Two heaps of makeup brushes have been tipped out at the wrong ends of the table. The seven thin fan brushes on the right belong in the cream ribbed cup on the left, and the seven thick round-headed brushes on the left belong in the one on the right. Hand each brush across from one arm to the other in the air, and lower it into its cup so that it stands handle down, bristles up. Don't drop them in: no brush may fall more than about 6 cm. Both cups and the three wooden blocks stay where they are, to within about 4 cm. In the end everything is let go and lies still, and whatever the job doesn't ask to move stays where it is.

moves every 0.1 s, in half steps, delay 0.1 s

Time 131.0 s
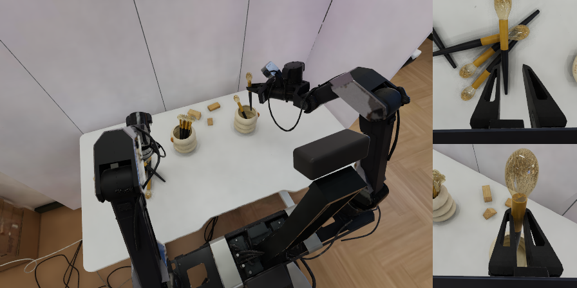C556 R531640413423533555558499582013 L433675353473593526564497577027

R500502521494506500490 L490506497499496504500
R500502521493508502490 L490504499500496506500
R500502521493508502490 L490504499500496506500
R500502515496506501490 L492504498
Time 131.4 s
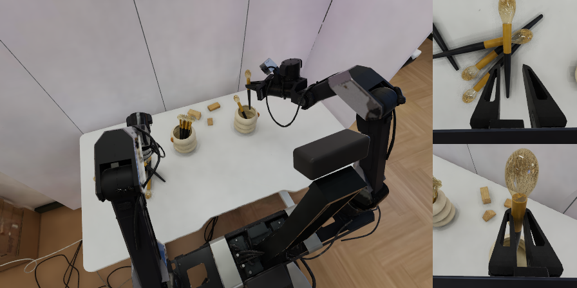C556 R530640416425535556560503580013 L432676353470592526562498578027

R502502509 L495504496
R503500505 L497504497
R503500503 L497502497
R503500503 L496502499
R503500503 L496502499
hold
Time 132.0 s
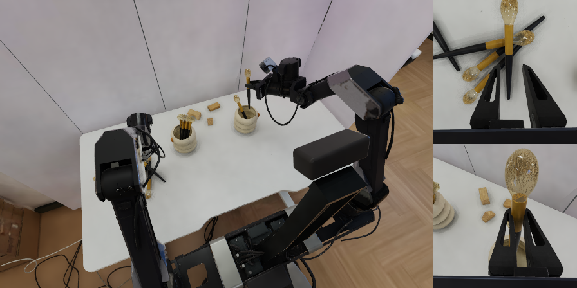C556 R530640417425535557562504579013 L432676353469592525562499578027

hold
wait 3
R500516500499500498490 L501510498495500495500
R501532502497498495490 L502520499492500490500
R502554501493498494490 L502534499488498484500
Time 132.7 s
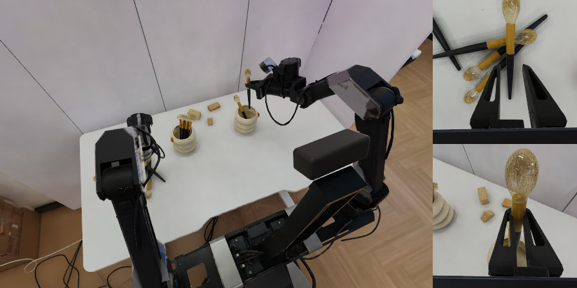C556 R531642417426536557562504578013 L432678352471593523562500579027

R502566501493498494490 L502540499485498479500
R501572498492498492490 L502544499483500479500
R501572498492498492490 L500544500485500479500
R501566498492498492490 L499540502490500485500
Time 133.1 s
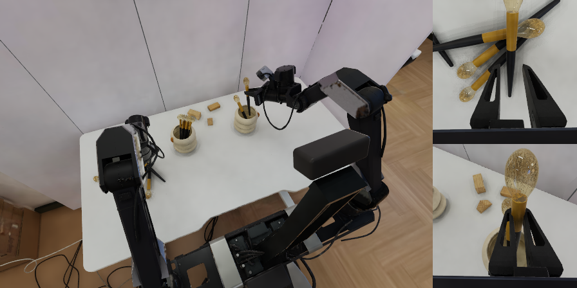C556 R531654418428542555562505578013 L433686352485598512562500579027

R501562498494498492490 L496534501494498492500
R501554498493500494490 L498528501
R501550498495500495490 L497526503
R501542498495498495490 L497524503
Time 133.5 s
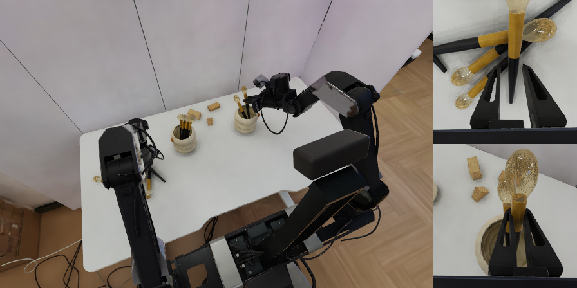C556 R531664418429547553562505578013 L432692352487599509561501579027

R499538496495498496490 L498524501
R499522498499498498515 L500516500501500498473
R499510498500498500515 L500508500499500498473
R499502498500500500512 L500502500501500498486
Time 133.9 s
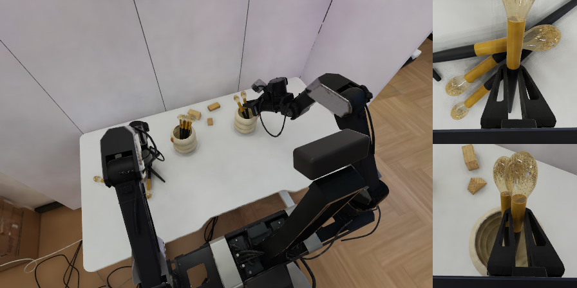C556 R531669418430549552562505578025 L432695353487599509561500579013

L500502500501500498488
R499502496 L500502500501500498488
R499502496 L500500500501500498488
hold
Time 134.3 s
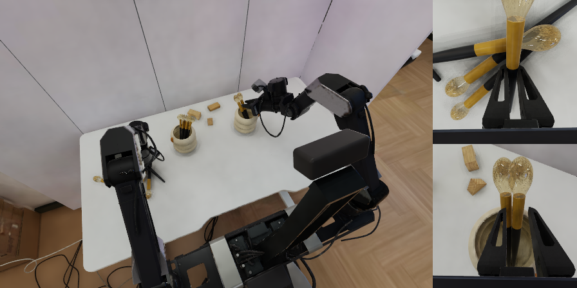C556 R531669418430549552562505578026 L432695353488599509561500579013

R506490493 L500488500
R514480487 L500476500
R522464481 L500458500
R529456479 L498442506
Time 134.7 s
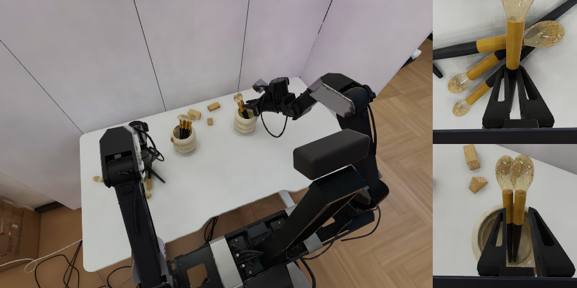C556 R533666416430550552562505578026 L432693351489599507561501579013

R528458481 L498442508
R525464484 L498452506
R515482490 L499474504
R507494496 L499488502
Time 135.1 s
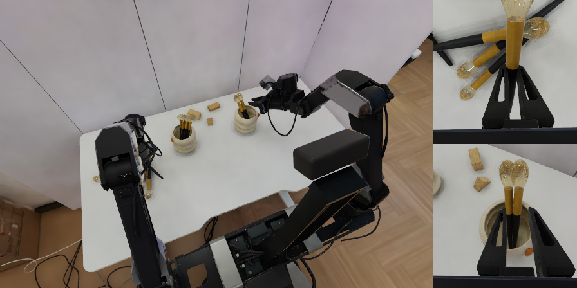C556 R538659413430549552562505578026 L432685352489599508561500579013

L499494502
L499496502
L499496502
L499496502
L499496502
hold
R490500485493498502510 L515492500503506497490
R480500467486496506510 L527488499506514493490
R468496452479494509506 L544482498508520488490
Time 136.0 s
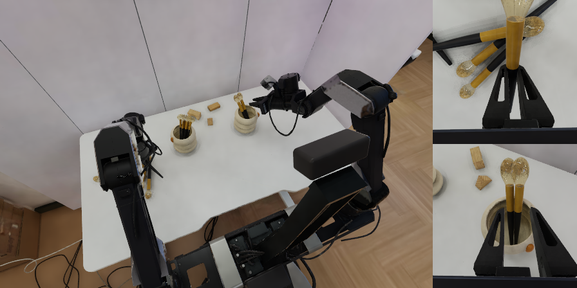C556 R537660411429550549562510578035 L433683352491599511564497577013

R458494441476492512500 L556482499510524486490
R456494436476492512500 L560480500510526486490
R457496436476492512500 L561480498510528486490
R456498436474492511500 L559480498511526484490
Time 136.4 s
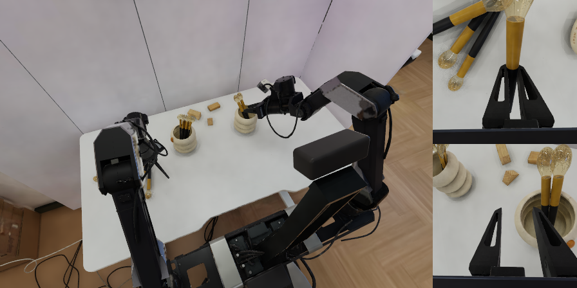C556 R530660399423552537557529577036 L444679353504598519576485563013

R455496438474492511500 L559480498511526484490
R454496440474490511500 L557482497510526486490
R454496440474490511500 L559482498510526486490
R452498441473492513500 L561482496511526484490
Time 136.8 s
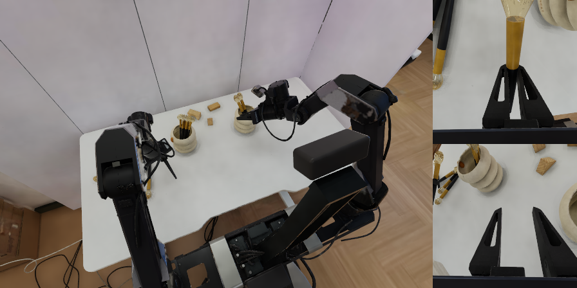C556 R522659388417551523550548572036 L455675352519595524583472547013

R450498442473492513500 L559480498513526485490
R450500442472490511500 L559480498510526486490
R450500442472490513500 L559480496510526486490
R447498446472492513500 L559482496510526486490
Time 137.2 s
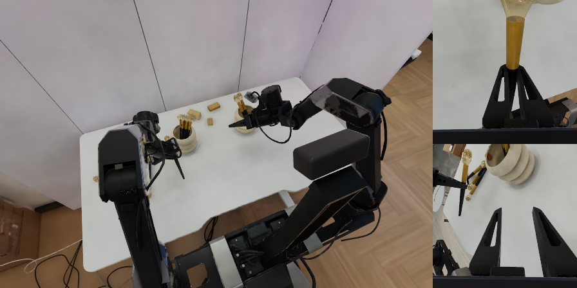C556 R513659377412546508541567562036 L466671352534590526587459529013

R444500447472492513500 L559482496510526486490
R444500449472490513500 L561482498511528484490
R445500452473490513500 L557482497510526486490
R463500469485494508500 L536490498507516491490
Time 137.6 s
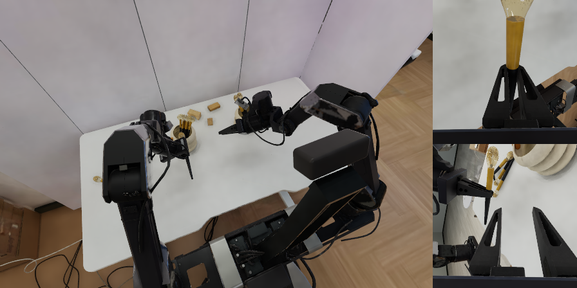C556 R503658368408538495531582548036 L477667351548584525585449509013

R468500473488494507500 L532490498504514493490
R468496474483496508500 L532490498504514493490
R466498474485496508500 L534492499506514493490
R472500476488494507500 L528494497504512493490
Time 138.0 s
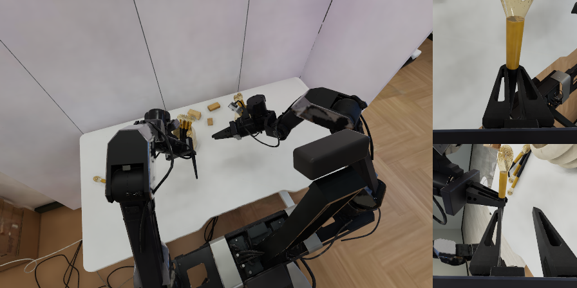C556 R497658364406533489526588540036 L483665351554581524583444500013

R483502485493496504500 L517498498501506496490
R487500488495498503500 L513500499501504498490
R485498487495498503500 L515498500503506497490
R481498484493496504500 L517498498503508497490
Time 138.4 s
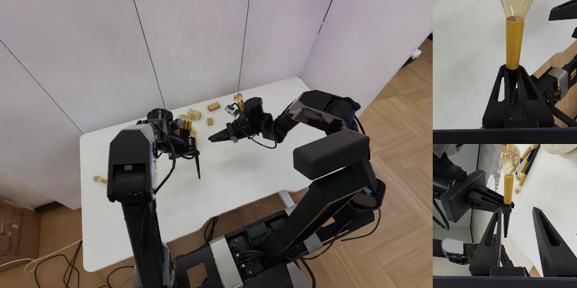C556 R495658362406530487524590536036 L485664351557579523581442496013

R481500484493496504500 L515498498501506498490
R483500487493498504500 L517498498501506496490
R485500486495498503500 L516498500503506497490
R489498489 L511500499
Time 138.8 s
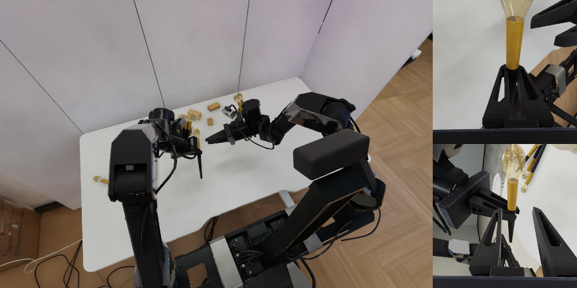C556 R492658360405527484521592532036 L487663351560577522580440492013

R493498494 L506502500
R495498496 L504502499
R497500497 L504502499
R497500497 L504502499
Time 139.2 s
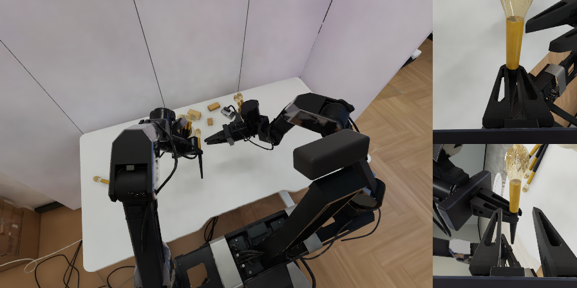C556 R492658359405527484521592532036 L488663351560577522580440491013

R497500497 L504504499
R497500497 L502502499
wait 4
R483504495498500499492
R467508491498500499492
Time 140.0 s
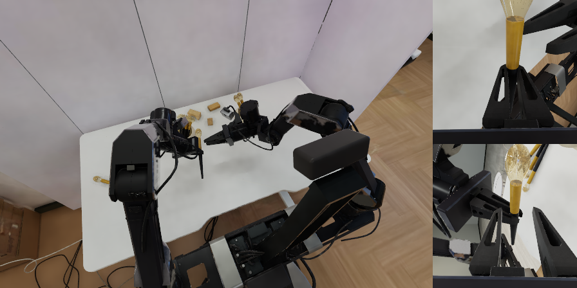C556 R491658359405527483520593531033 L488663351560577522580440491013

R458512488498498499495
R457514490
R474510497500500500472
R492504500500502500472
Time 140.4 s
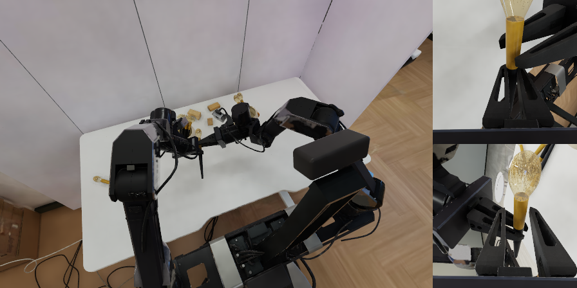C556 R483660357405526482520593531016 L488663351560577522580440491013

R499500502500502500485
R499500502500502500488
R499500502500502500488
R500500500500500500488
L500500500500500500514
L500500500498500499514
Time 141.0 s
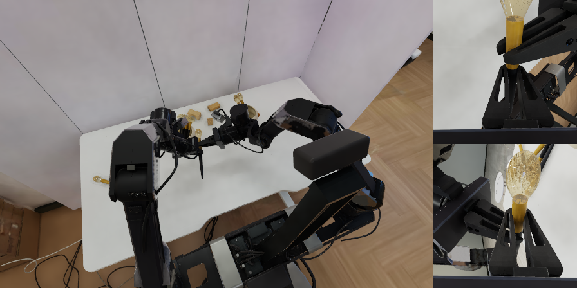C556 R483660357405527482521593530013 L488663351560577522580440491014

L500500500500500500511
hold
hold
hold
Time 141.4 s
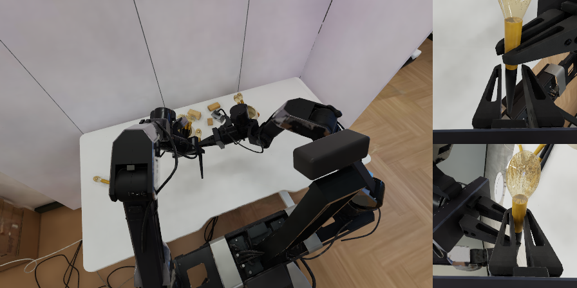C556 R483660357405527482521593530013 L488663351560577522580440490025

hold
R504498501 L487486494
R508498502 L475468491
R520492516509504496490 L463468492501500502500
R533484530518506495490 L455472498505500504500
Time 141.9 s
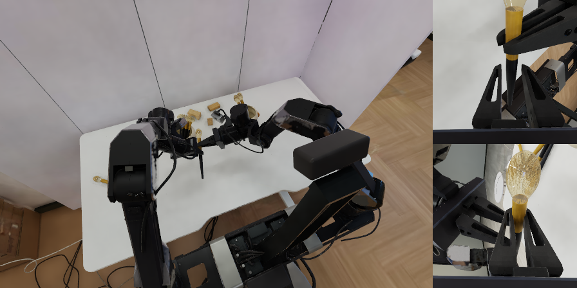C556 R484661357406528483522592532013 L485660349560577521580441489025

R545472548527510493490 L443494495506502510500
R553472556531510492490 L431508493506504514500
R555472555532510490490 L425518492508504517500
R557472557532512490490 L427520494508504517500
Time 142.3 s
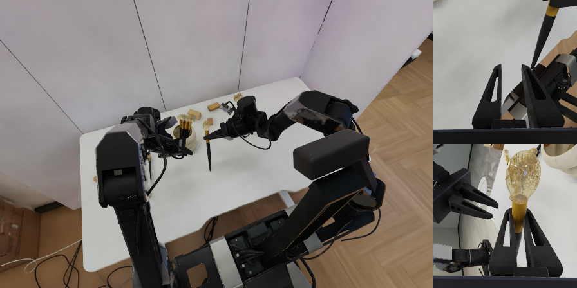C556 R493657366407536495529582550013 L474660348554581523584449482025

R555470555532512490490 L427524492506504516500
R555472555532512490490 L430526491506506516500
R555472555532510490490 L428526490506504516500
R557472555532510490490 L428526490506504516500
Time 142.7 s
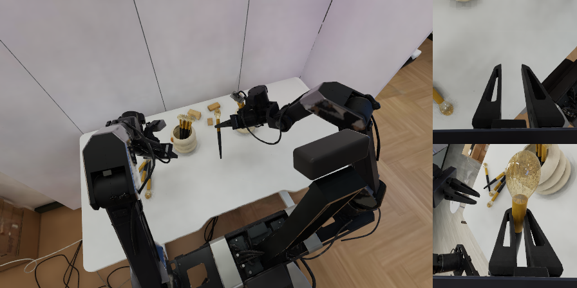C556 R503652376410542510538565565013 L461664346546585525588460474025

R557472555531512492490 L428526490506504516500
R558474553531512492490 L428526490506504516500
R558474553532512490490 L428526490508506517500
R558474553530512490490 L428524490508506517500
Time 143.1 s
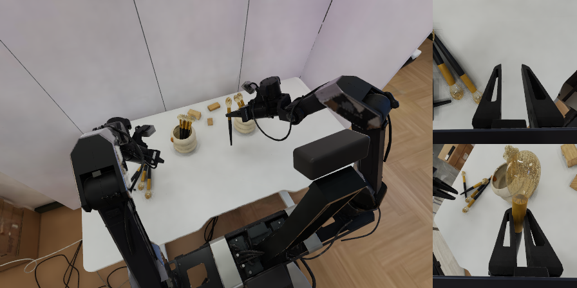C556 R513647386414544526546546576013 L448669345537589528590473467025

R556472553532510490490 L428526488506504516500
R558474553532510490490 L428526490506504516500
R554476559532512490490 L428526488506504516500
R548478559532512490490 L430524489506504514500
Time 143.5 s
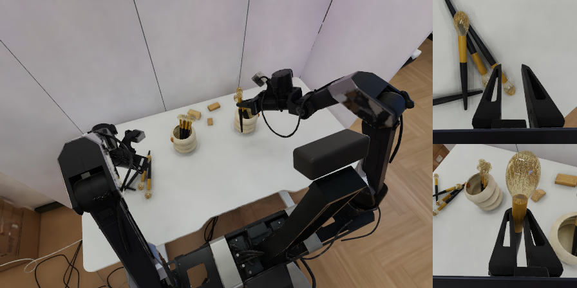C556 R524643396420543541554524581013 L434673344528591531591486460025

R531486540520508495490 L455516492504502509500
R519490536518506497490 L460514493504500507500
R512494539520506495490 L462514494504502509500
R511496542518508495490 L458516493504502509500
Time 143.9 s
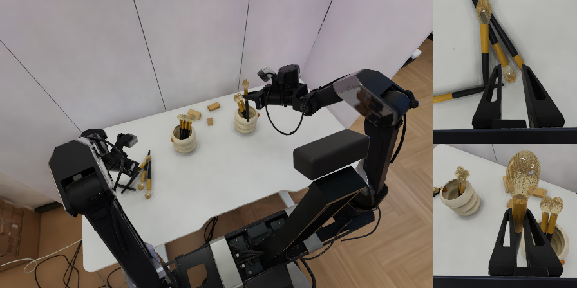C556 R528640403423539551558510581013 L426676343523591534590493457025

R509500536514506495490 L465514492502500507500
R504498530511504497490 L472510494501500504500
R503500526507504498490 L478508496501500504500
R502500523507504498490 L480508497501500504500
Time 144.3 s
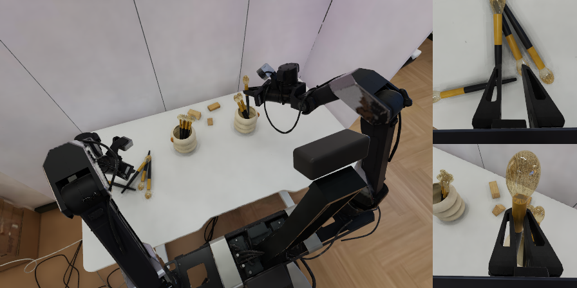C556 R528640408425537555560502580013 L422678342520592534590497456025

R500500521507504498490 L480506497503500505500
R500500521507502498490 L480506497
R500500521507502498490 L481506495501500504500
R502500517 L485506496
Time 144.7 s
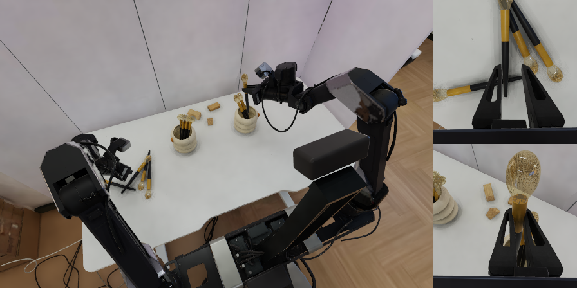C556 R527640412427536557561498579013 L419679341518592536589500455025

R504500509 L490502497
R505500505 L494502498
R505500505 L494502498
R505500505 L495502496
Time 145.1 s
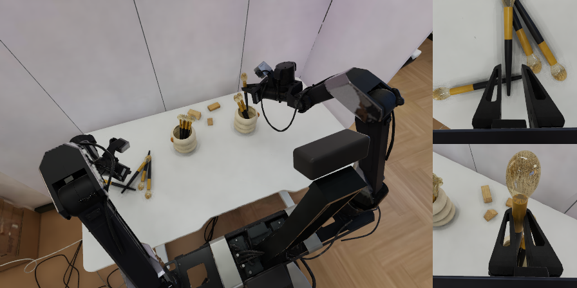C556 R527640412427536558561497579013 L418679341518592536589501455025

R505500505 L495502496
R505500504 L496502499
hold
hold
hold
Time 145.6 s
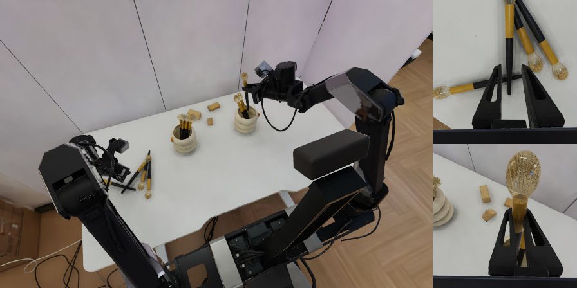C556 R528640413427536558562497579013 L418679341517592536589501455025

hold
R500520500499500498490 L499512498491500504500
R498540499497500495490 L499526496483500508500
R499568498494500492490 L503542497476502512500
R497582495492500490490 L509548498472502513500
R498582493491500487490 L510548501476502510500
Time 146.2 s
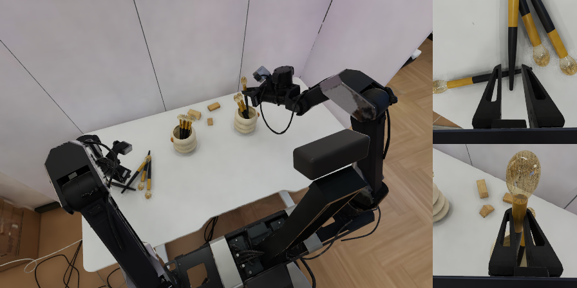C556 R528650414429539559562496578013 L416686339509597521590502456025

R496578493491500489490 L508546502483502508500
R494568492494498492490 L507540504491502504500
R494564492494498492490 L507534506
R496554493494500492490 L506530508
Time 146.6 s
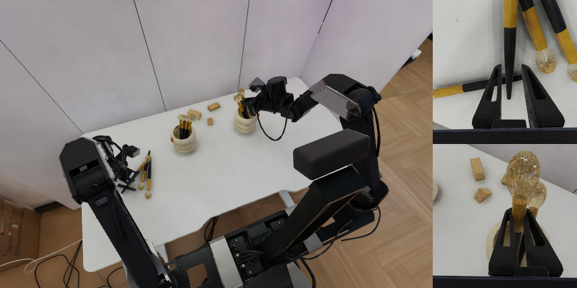C556 R528663413432546557562495578013 L417694340506599513589501455025

R493544494496500493490 L505530505
R495526495499498498515 L508520502498500499475
R495512495498498499515 L506510502498500499475
R495502495498498499513 L503500503500500500488
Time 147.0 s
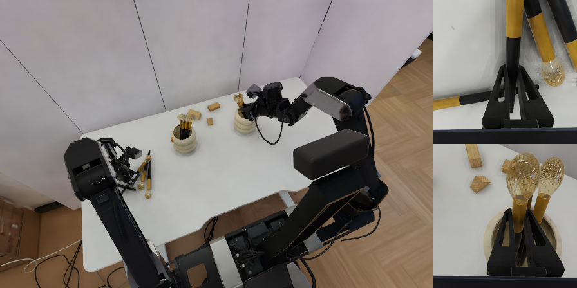C556 R528669413434549557563495578025 L417698340506599513589501455012

R495500496 L503498503500502500489
R495500496 L504500501500502500489
R495498496 L504500501500500500489
R497500495 L504500501
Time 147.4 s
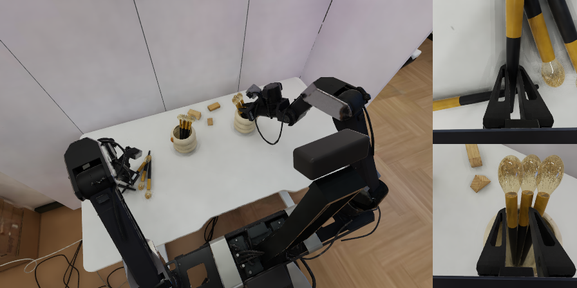C556 R528669413434550556562495578027 L417698340506599513589501455012

R505490491 L503486503
R514480487 L502474501
R524464482 L500458500
R531458477 L496444505
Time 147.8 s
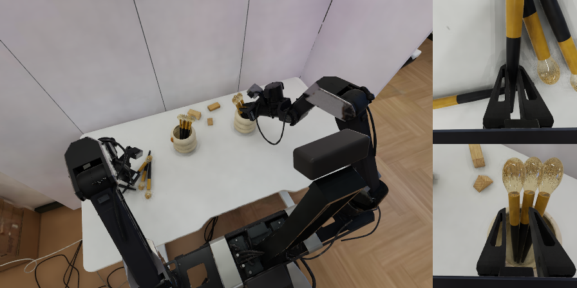C556 R529666410433549555561495579027 L418695339507599512589499455012

R530462481 L495446505
R529468485 L497456503
R519486493 L498476501
R511496499 L498490501
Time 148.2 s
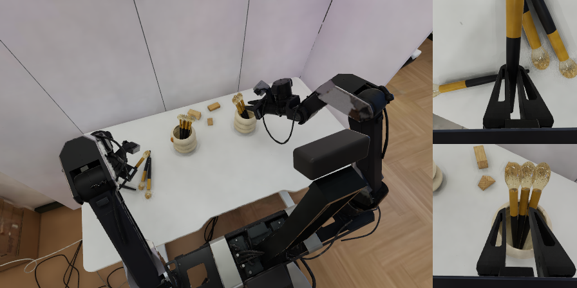C556 R533659407433549556562495579027 L418687340506599513589500455012

R504502501
R504504501
R504504501
R504502501
R504502501
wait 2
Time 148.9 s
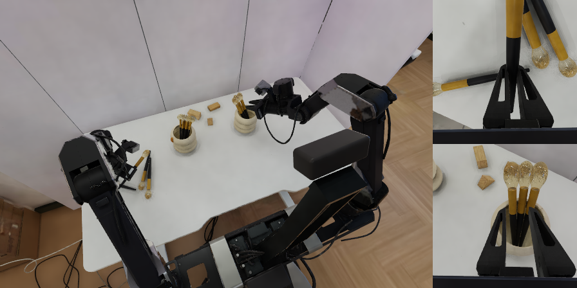C556 R534659407433549556562495579027 L418687340506599513589501455012

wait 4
R495500482495500503509 L516496502502498494490
R487500463490498508509 L532490505503496490490
R479498442482496512505 L550484508504494485490
R471496432480494513500 L564482509505494481490
R468494427480492513500 L566480508505494481490
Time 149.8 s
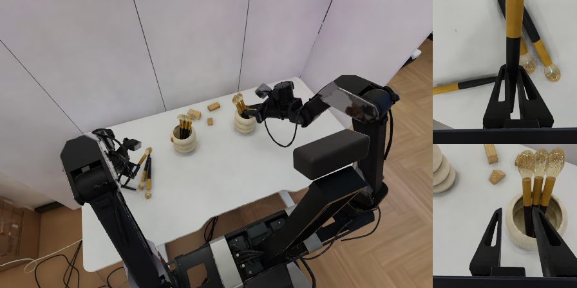C556 R531660399430551549561508579035 L425684342514598516591494460012

R468496427480492513500 L566480508505494481490
R466496428477494514500 L566480510505494481490
R463496430477494514500 L564482509507494483490
R459496432477492516500 L564482509507494483490
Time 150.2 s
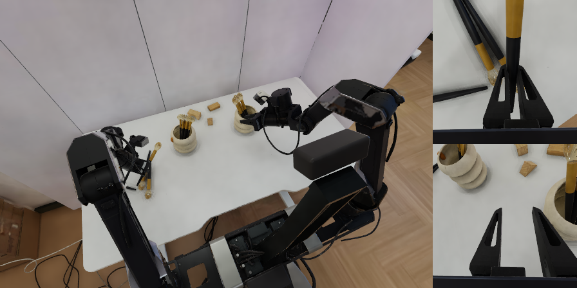C556 R526660385423551539557527577035 L438681343525595520592483465012

R458496434475492516500 L566480508505494481490
R455498438472492517500 L566480510505494481490
R451498439472492517500 L564480509505494481490
R445500443472492517500 L564480507507494481490
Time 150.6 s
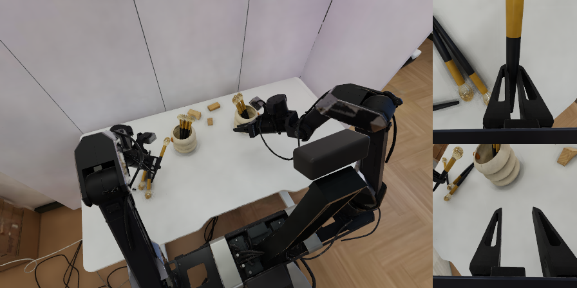C556 R517659374416547526549549572035 L450677345536590525591472469012

R442502447470492519500 L566482508507494483490
R436500453467490520500 L567480506505494483490
R432500460469490521500 L566480508505494481490
R427500471470492519500 L566480508507494481490
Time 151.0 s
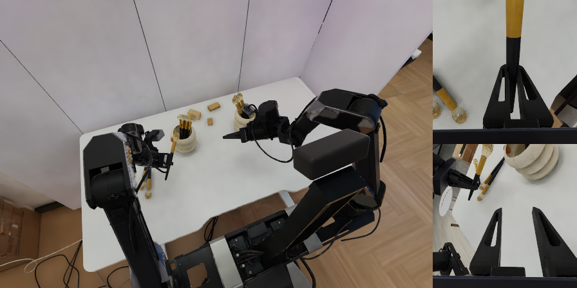C556 R506659365409539511538570560035 L462673347545584531589461474012

R429500478470492519500 L562482507507494483490
R452498487482494512500 L543488504503498488490
R460500493487496511500 L534490503503500490490
R458496493484496512500 L534490503503498488490
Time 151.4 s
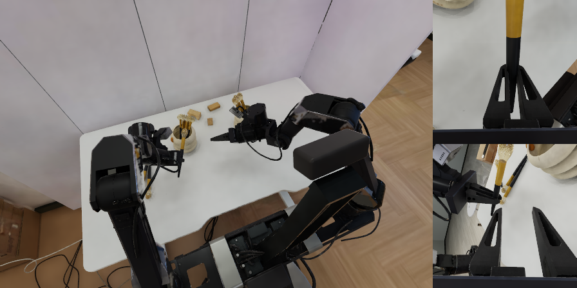C556 R496659363405532503529582549035 L471670348551578535586454477012

R458500495485494510500 L537490502505498489490
R464502494488496507500 L531492502504498493490
R478498496495498505500 L518494501
R481498493495498505500 L516496500501500496490
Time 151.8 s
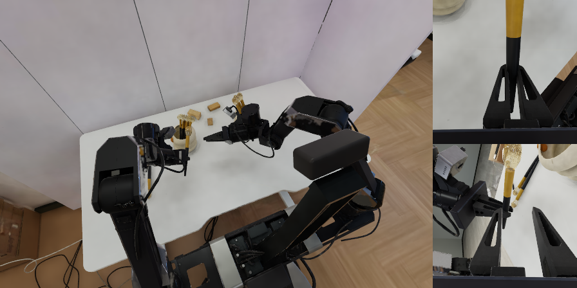C556 R490659363404527499524587543035 L476669348554575538584451477012

R481498495492498506500 L516496502502500494490
R479500494495496505500 L518496501502500494490
R481500495495496505500 L516494500502500494490
R481496495493498504500 L516494500
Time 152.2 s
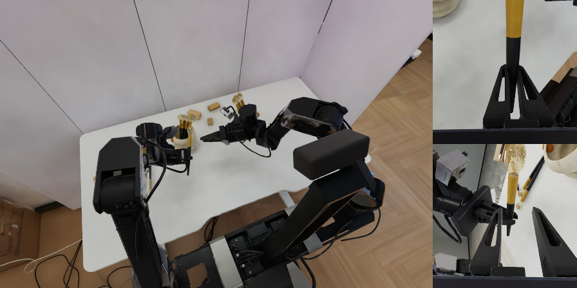C556 R488659363403524496521590539035 L479668349556573539583448478012

R480498497493498504500 L516494502504500495490
R485498494497498503500 L512496501
R491500495 L507500498
R493500494 L504500499
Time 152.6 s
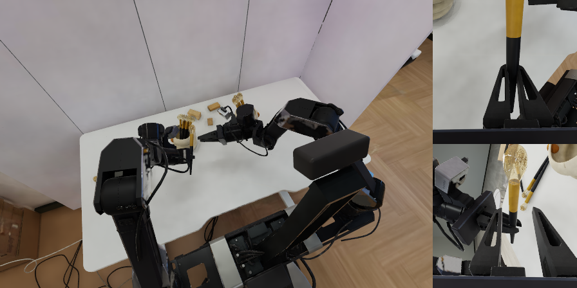C556 R486659363403522495519591536035 L480667349557572540582447478012

R495498495 L504500499
R495498495 L504498499
R495498495 L504498499
R497500497
hold
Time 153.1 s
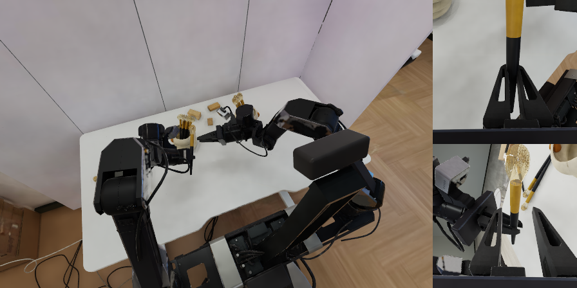C556 R485658362403522495519591536035 L481667349558571540582447477012

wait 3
R484502498500498500493
R468506497500498500493
R458510495498500499495
R458514495
